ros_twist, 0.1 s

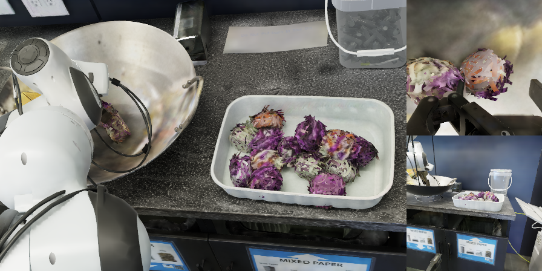R 793 375 101, 43 21 -88, 46 79 41, 79. Camera 158 -196 873, 56 29 -78, 20 -96 -21

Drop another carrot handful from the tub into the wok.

twist: {linear: {x: 0.000, y: 0.000, z: 0.000}, angular: {x: 0.00, y: 0.00, z: 0.00}}
gripper: {position: 0.078}
